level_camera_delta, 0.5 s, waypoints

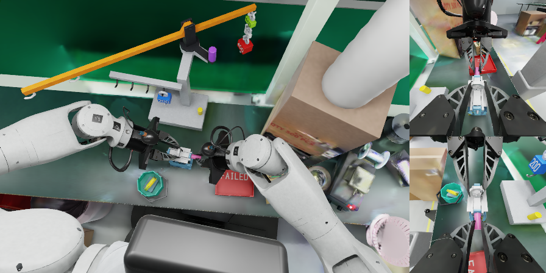R -23 798 166, -63 77 15, 23 0 97, 13. L -76 774 175, 78 60 -15, -20 1 -98, 27. Camera 907, 0 96 28, 100 0 0

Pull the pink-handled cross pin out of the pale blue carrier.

R516500496500500500487 L500501498499500500473
